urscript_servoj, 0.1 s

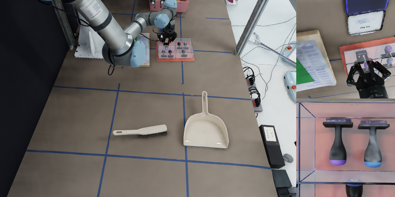R joints 30 -33 66 -83 110 152, 488 18 25, 0 0 -100, -99 -10 0, 27. L joints -41 -104 -100 -163 -126 -177, 413 174 218, 7 -76 -65, 99 -2 14, 37. Camera 417 -1132 1000, -3 57 -82, 100 6 1
servoj([0.5249, -0.5719, 1.1592, -1.4537, 1.9229, 2.6478]) # right
rq_move(177) # right
servoj([-0.7241, -1.8153, -1.7485, -2.8374, -2.1930, -3.0966]) # left
rq_move(146) # left

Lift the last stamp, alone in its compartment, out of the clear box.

servoj([0.5231, -0.5721, 1.1494, -1.4431, 1.9217, 2.6495]) # right
rq_move(255) # right
rq_move(144) # left
